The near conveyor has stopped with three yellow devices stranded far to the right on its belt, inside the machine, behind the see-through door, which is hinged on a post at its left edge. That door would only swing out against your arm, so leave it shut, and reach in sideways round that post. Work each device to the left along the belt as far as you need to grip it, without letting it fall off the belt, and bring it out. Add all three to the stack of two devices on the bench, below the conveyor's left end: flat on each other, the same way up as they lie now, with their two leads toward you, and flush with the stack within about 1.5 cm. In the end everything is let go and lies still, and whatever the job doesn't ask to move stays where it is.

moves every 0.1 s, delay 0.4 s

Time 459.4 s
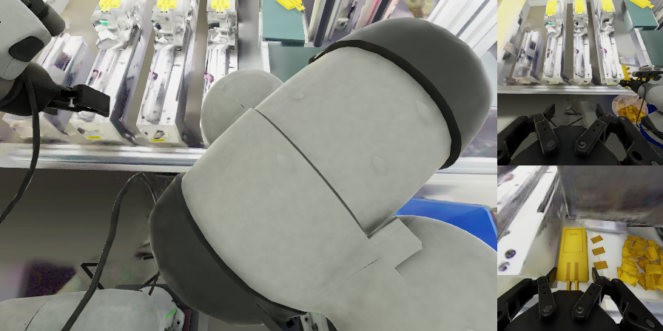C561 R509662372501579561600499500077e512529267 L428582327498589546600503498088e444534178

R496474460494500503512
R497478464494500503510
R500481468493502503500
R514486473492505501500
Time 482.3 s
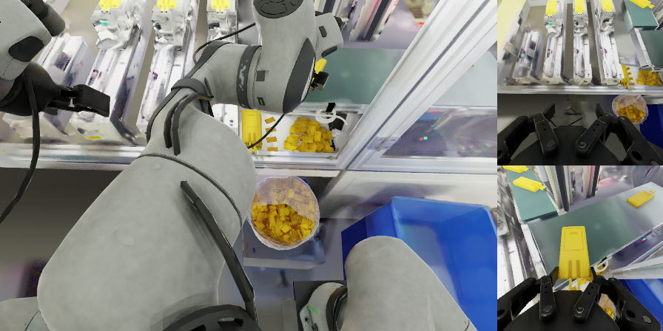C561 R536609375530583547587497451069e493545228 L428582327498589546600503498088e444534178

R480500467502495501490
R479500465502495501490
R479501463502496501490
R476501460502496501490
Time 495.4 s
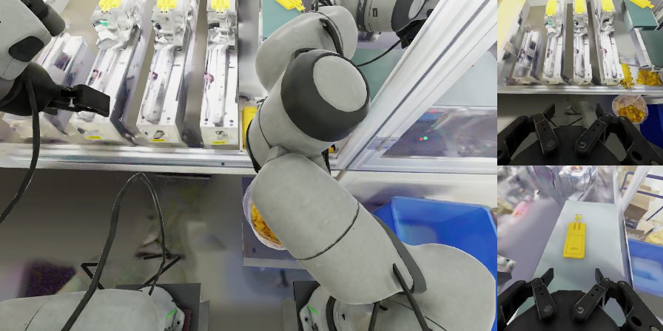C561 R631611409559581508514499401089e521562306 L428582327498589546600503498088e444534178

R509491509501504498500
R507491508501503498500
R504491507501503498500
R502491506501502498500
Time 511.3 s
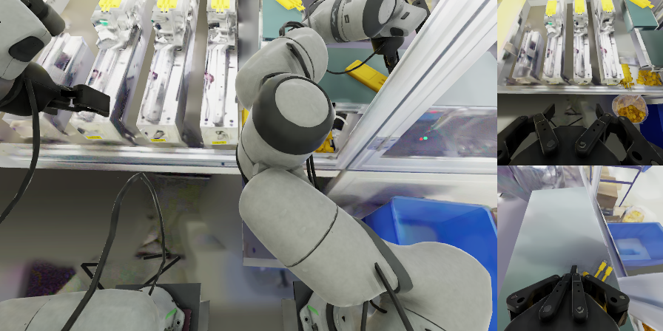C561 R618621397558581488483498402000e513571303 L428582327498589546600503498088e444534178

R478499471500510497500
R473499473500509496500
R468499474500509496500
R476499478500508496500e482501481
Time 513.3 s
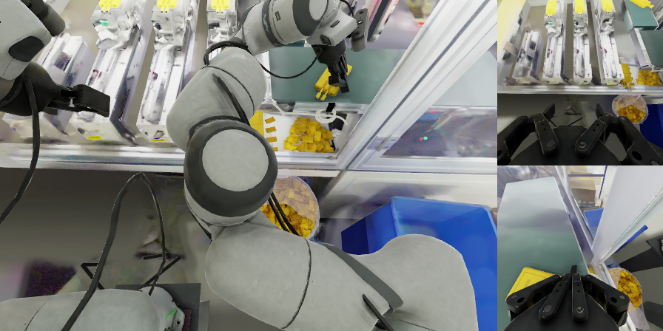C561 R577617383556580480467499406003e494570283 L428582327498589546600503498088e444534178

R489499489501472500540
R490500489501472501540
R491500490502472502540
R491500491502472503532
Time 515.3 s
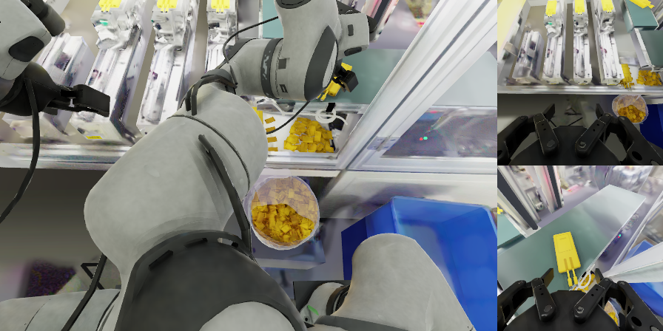C561 R562608380546579539567497426089e491547242 L428582327498589546600503498088e444534178

R493504493501483502500
R496506493501489503500
R498506493501494502500
R500506495501497502500
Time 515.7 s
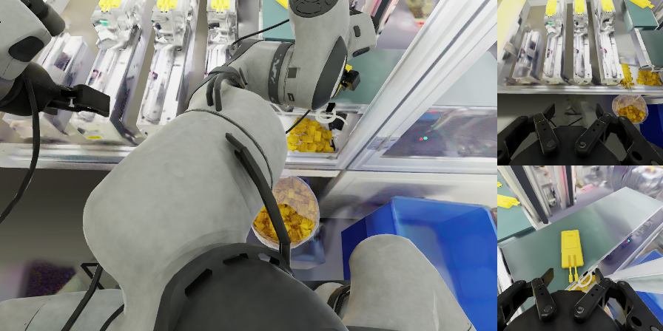C561 R560607380538580547581497441089e496539239 L428582327498589546600503498088e444534178

R501505495
R502504495
R502503495
R502503495
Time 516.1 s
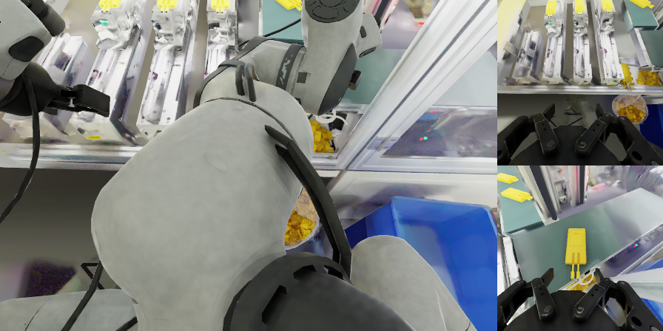C561 R558607379533581549584498446089e500535237 L428582327498589546600503498088e444534178

R501503496
R501501498
hold
hold
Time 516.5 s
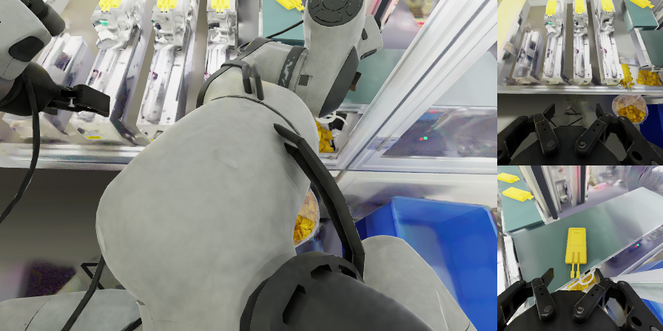C561 R559608378532580550585499447089e500534237 L428582327498589546600503498088e444534178

hold
hold
hold
hold
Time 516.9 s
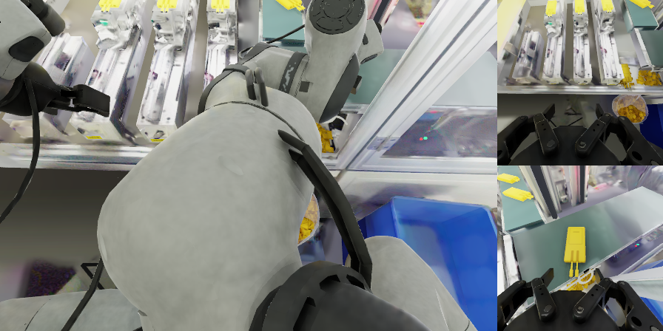C561 R559608378532580551585500447089e501533237 L428582327498589546600503498088e444534178

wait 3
R504510512
R508520522
R508520522
R511526526
R511527528
R509527526
R507525522
R504518517
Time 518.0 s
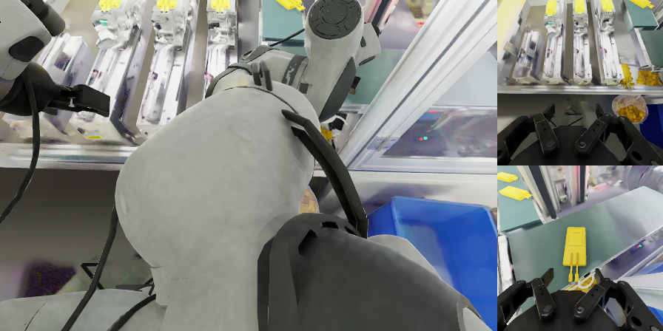C561 R561613382533580550585499447089e502532243 L428582327498589546600503498088e444534178

R501513513
R499509509
R498506506
R498505505501500500493
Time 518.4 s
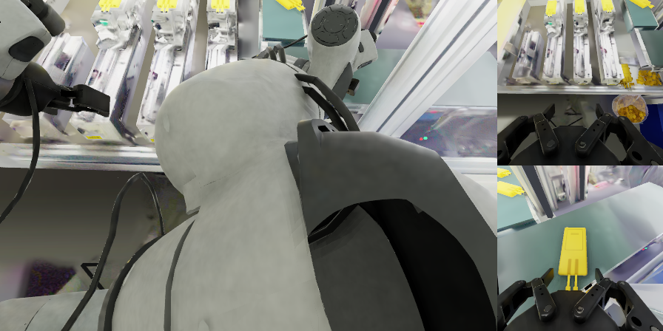C561 R565620387533580550585499447089e504531252 L428582327498589546600503498088e444534178

R498504504500500500493
R499504503500500500468
R500504503500500500474
R500503503500500500476
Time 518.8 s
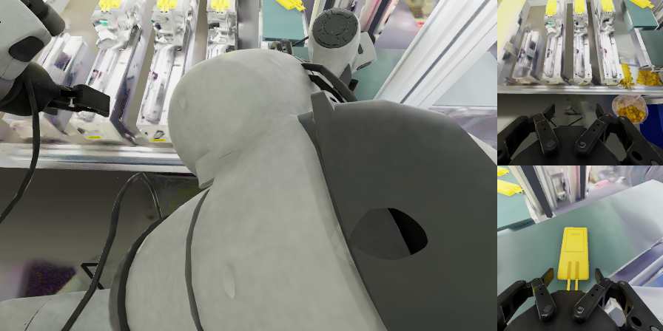C561 R565621389532580551585499447088e505531255 L428582327498589546600503498088e444534178

R500502502500500500486
R500502501500500500488
R499502500500500500488
R499502499500500500488
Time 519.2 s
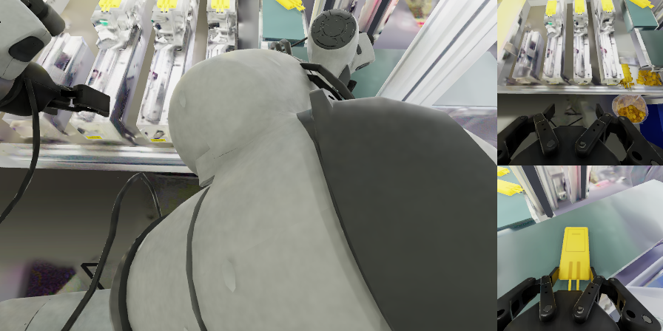C561 R565622390532580551585499447068e505531256 L428582327498589546600503498088e444534178

R499502499
R499502498
R499502498
R499502498
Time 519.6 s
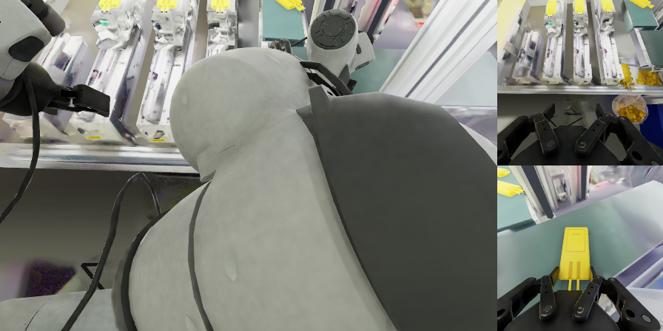C561 R565622390533580551585499447068e505531256 L428582327498589546600503498088e444534178

R497492498
R494482499
R491470499
R488458499
R492460500
R498469500
R503479499500503497490
R506485497499503496490
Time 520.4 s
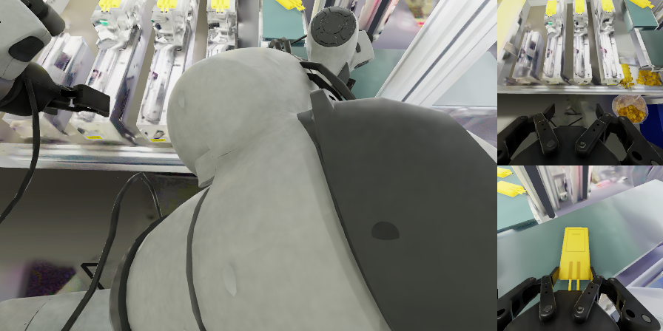C561 R562619390530580551585501448068e505530254 L428582327498589546600503498088e444534178

R506486497499503496490
R506485498500503496490
R505486499500503497490
R502491499500502497490
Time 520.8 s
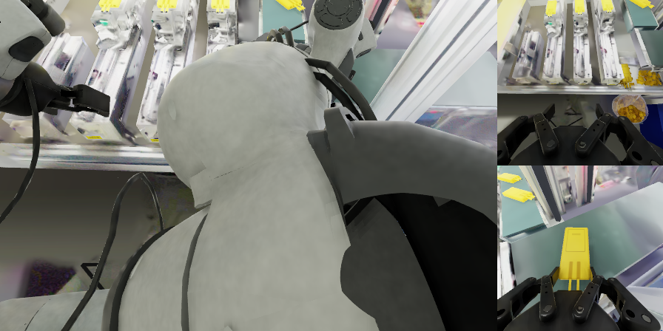C561 R560615390528581552586503449068e505530251 L428582327498589546600503498088e444534178

R501496499
hold
hold
hold
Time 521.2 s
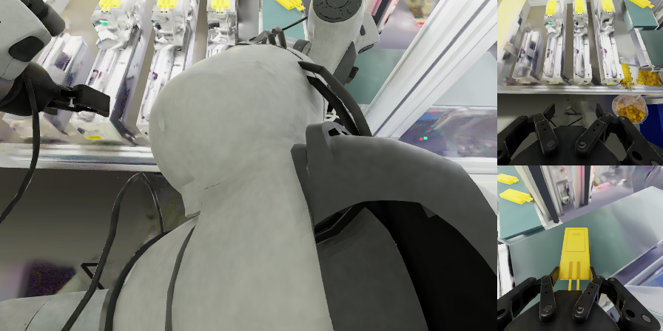C561 R561611390532580551585500447068e503531250 L428582327498589546600503498088e444534178

hold
hold
hold
hold
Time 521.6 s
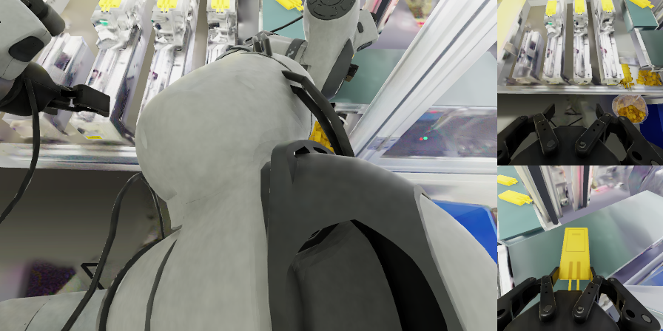C561 R561611390534580550584498446068e502533250 L428582327498589546600503498088e444534178

hold
hold
hold
hold
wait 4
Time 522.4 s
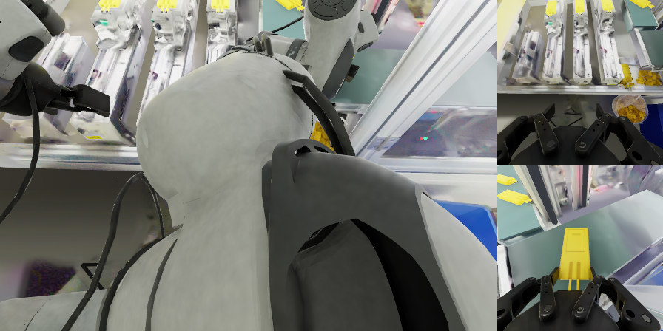C561 R562611390533580550584499446068e502533250 L428582327498589546600503498088e444534178

hold
hold
hold
R487496494501502499490
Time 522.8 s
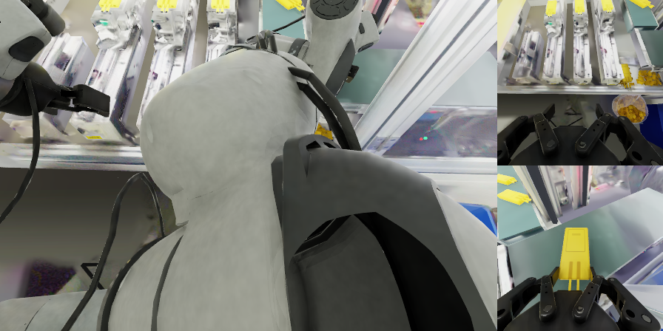C561 R562611390533580550584499446068e502532249 L428582327498589546600503498088e444534178

R475493487502504499490
R464491478502505499490
R459489469502505498490
R461488464502506497490
R474488468502506497490
R478489467501505497490
R479489466501504497490
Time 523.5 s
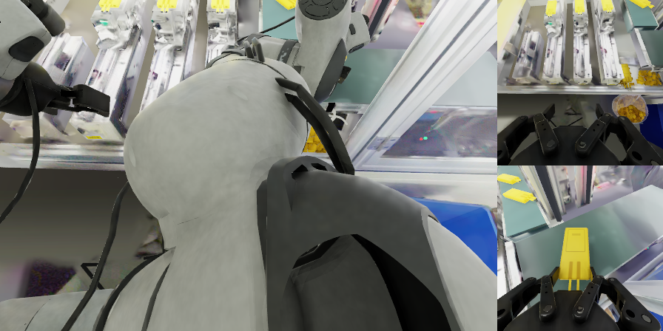C561 R552611387531581550584501446068e500534244 L428582327498589546600503498088e444534178

R475489463501504498490
R479490468501504499490
R477491466501503499490
R477491465501502499490
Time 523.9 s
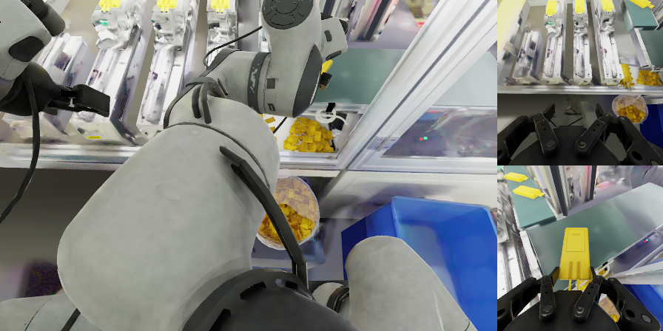C561 R541609378532580550584500446068e497539231 L428582327498589546600503498088e444534178

R474491462501501499490
R479491467
R478491465501501499490
R478491464
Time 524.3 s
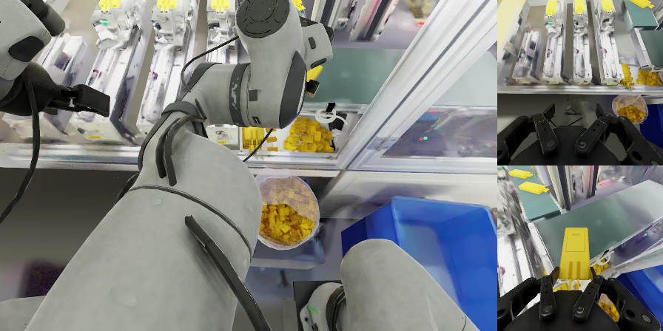C561 R533609372532581550585500447068e496542222 L428582327498589546600503498088e444534178

R475491461501501499490
R480492467
R479493465501500499490
R478495463501500500490
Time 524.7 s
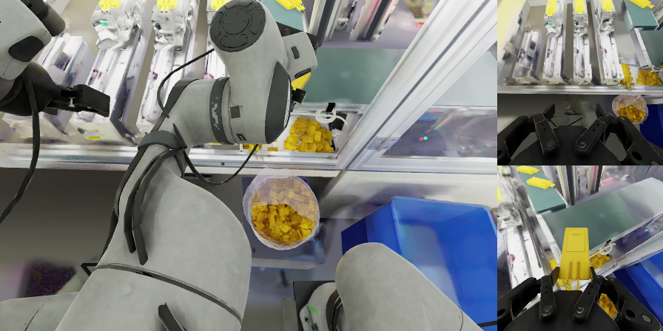C561 R524608363530581550586499449068e498546212 L428582327498589546600503498088e444534178

R476496461500499500490
R481496466
R482503466501499500490
R484510466500497501490
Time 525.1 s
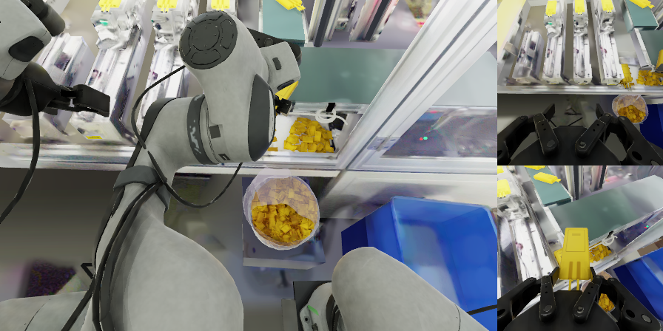C561 R515608355529582550588499452068e500549202 L428582327498589546600503498088e444534178

R483517463499496501490
R487515469500497502490
R491525474499497502490
R496533478499495503490
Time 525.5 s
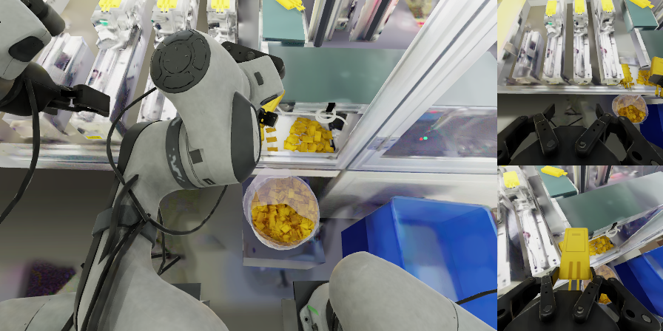C561 R507609346526583550590498456068e505551194 L428582327498589546600503498088e444534178

R499540482499494503490
R501532487500494503490
R503534493500493503490
R505537497500491504490
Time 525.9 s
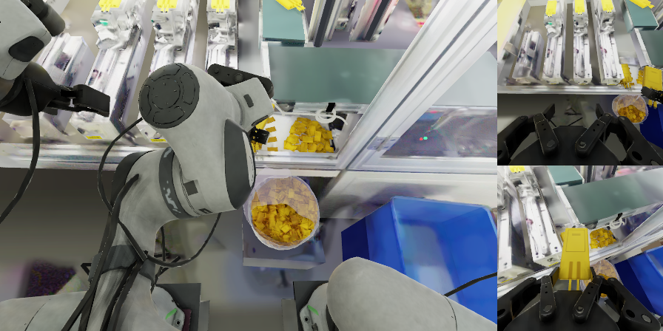C561 R502616338523584548592497461068e509552189 L428582327498589546600503498088e444534178

R505540499500491504490e500484511
R508543505499490504490e494478523
R510542512500490503490
R511535521501490502490
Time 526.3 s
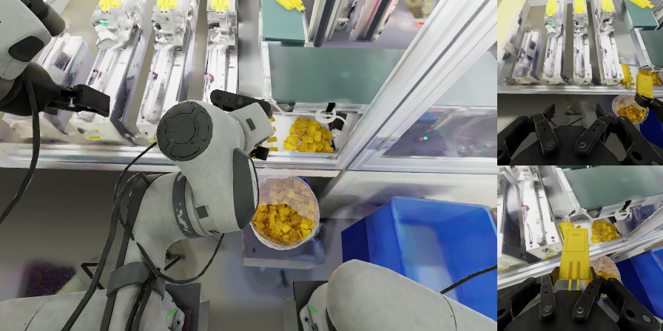C561 R503627335520585549595497468068e510551188 L428582327498589546600503498088e444534178

R511529526501491502490
R508522528502492503490
R504516529502493504490
R501511529502494504490
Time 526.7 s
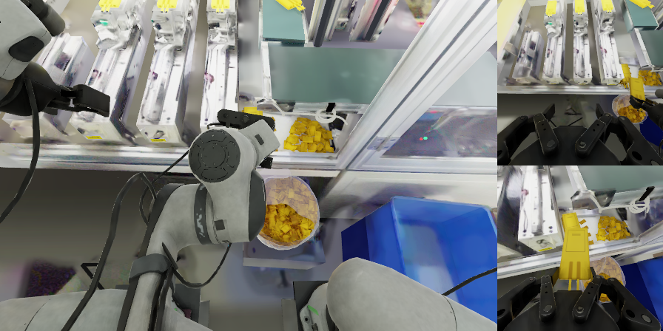C561 R505640337514585550598497479068e508547194 L428582327498589546600503498088e444534178

R500508528503494503490
R500505527503495503490
R500504525504495502490
R501503525504496502490
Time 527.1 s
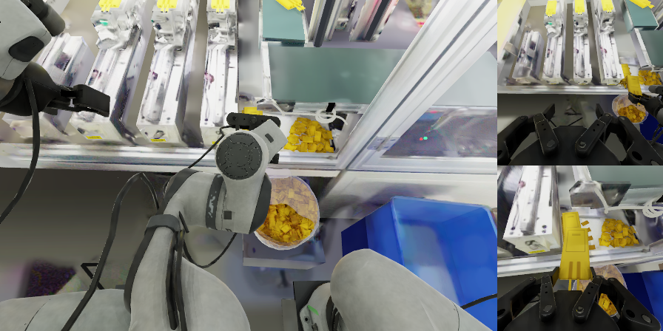C561 R509646344510585552599497487068e503541207 L428582327498589546600503498088e444534178

R502502525505496501490
R503501529505496501490
R504501533506495501490
R505500537506495501490
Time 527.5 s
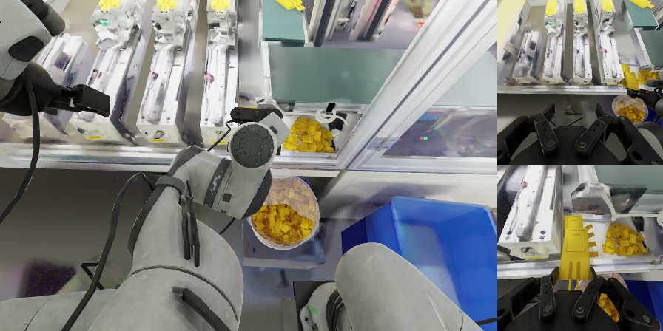C561 R510648351505584553600498493068e500539218 L428582327498589546600503498088e444534178

R506501537506495500490
R504502532505496500490
R500507526504497500490
R496510519504499499490
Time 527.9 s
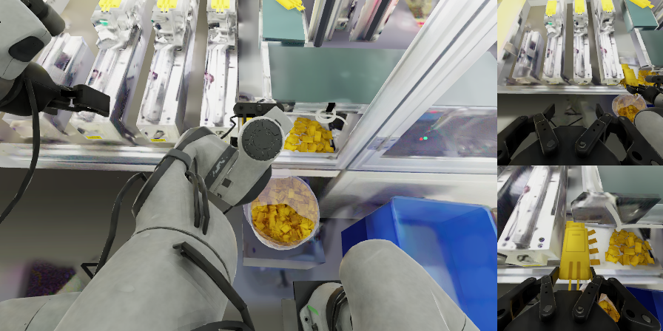C561 R511649360501582557600500499068e497540226 L428582327498589546600503498088e444534178

R494511515503499499490
R494511513
R495510512
R497509512
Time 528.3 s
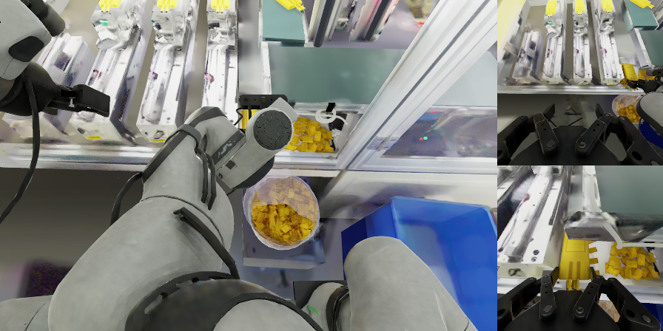C561 R512650366499581558600500502068e494543231 L428582327498589546600503498088e444534178

R497509512
R498508511
R498506509
R499505507
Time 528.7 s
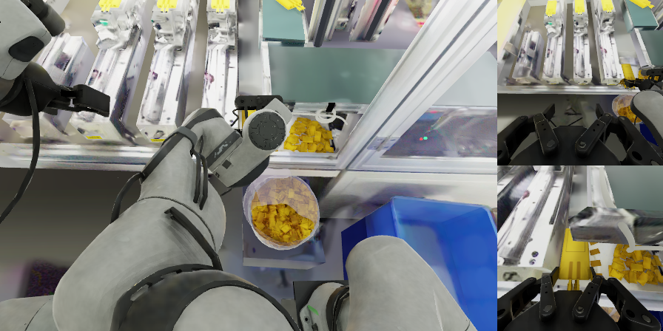C561 R510652368500581558600499503068e491547233 L428582327498589546600503498088e444534178

R499505505
R499504504
R499504504
R500504503
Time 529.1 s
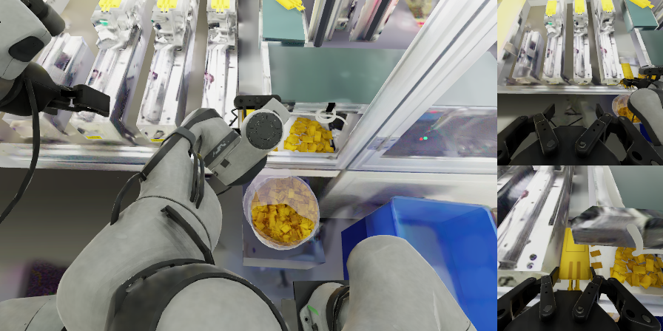C561 R510653370500581559600498502068e490549234 L428582327498589546600503498088e444534178

R500503502
R501502501
hold
hold
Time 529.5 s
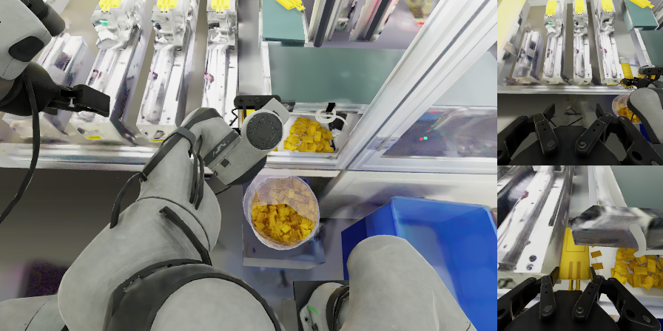C561 R509654370499580560600499502068e489551234 L428582327498589546600503498088e444534178

hold
hold
hold
R500500499500501501514
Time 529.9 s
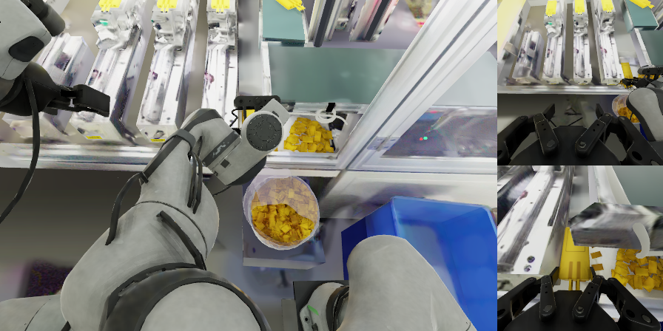C561 R509654371500580560600499502068e488553233 L428582327498589546600503498088e444534178

R500500499500501501509
R500500499500501501509
hold
R500491492
R500481485
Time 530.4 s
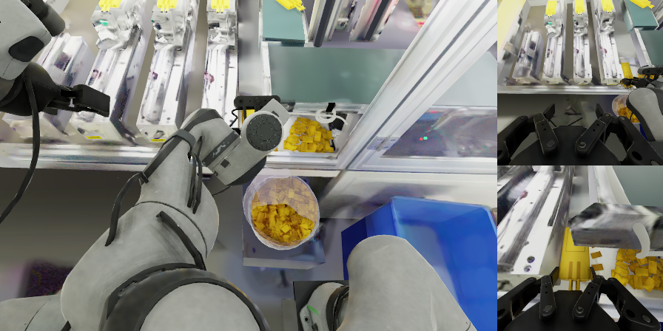C561 R510655371500580560600499502076e488553233 L428582327498589546600503498088e444534178

R500469475
R500459466
R500448455499500500512
R501443447498500501512
R501460456497500501510
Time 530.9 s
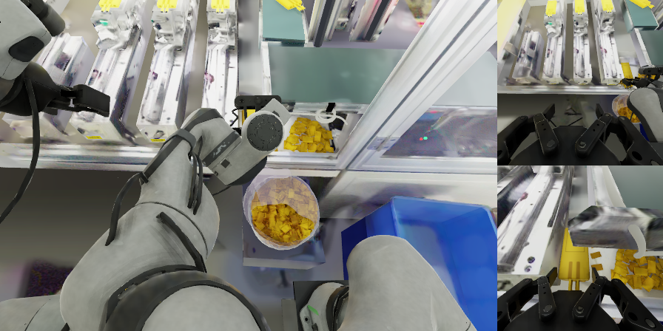C561 R510652370500579561600499502077e490550230 L428582327498589546600503498088e444534178

R503480467497501502500
R506497480497501501500
R508502491
R507500497
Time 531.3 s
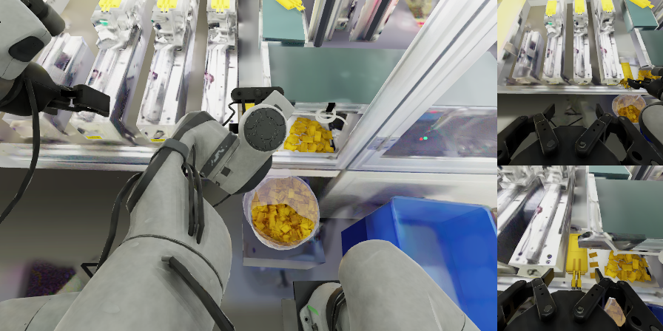C561 R508635361499578562600499503089e498541220 L428582327498589546600503498088e444534178

R505498498
R503498499
R502498498
R500499498
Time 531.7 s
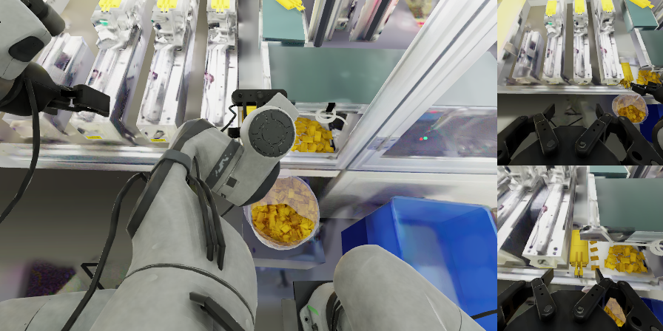C561 R509635356498580560600500503089e504535215 L428582327498589546600503498088e444534178

R499499498
hold
hold
hold
